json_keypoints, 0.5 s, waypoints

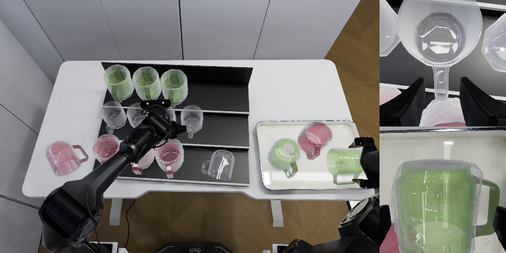R 280 -515 80, 28 -1 -96, -96 -1 -28, 99. L 372 100 123, 42 3 -91, 7 -100 0, 34. Camera -7 -7 881, 46 3 -89, 2 -100 -2
{"right": {"points": [245.8, -513.9, 195.2, 336.8, -514.1, 97.0, 222.8, -515.0, 63.3]}, "left": {"points": [321.1, 96.8, 231.9, 373.4, 73.0, 123.1, 369.8, 126.7, 123.0]}}

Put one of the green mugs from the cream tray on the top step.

{"right": {"points": [260.3, -513.8, 160.6, 350.4, -512.0, 62.6, 240.1, -514.0, 29.0]}, "left": {"points": [313.6, 92.0, 276.0, 351.1, 43.2, 169.5, 359.5, 96.1, 161.9]}}
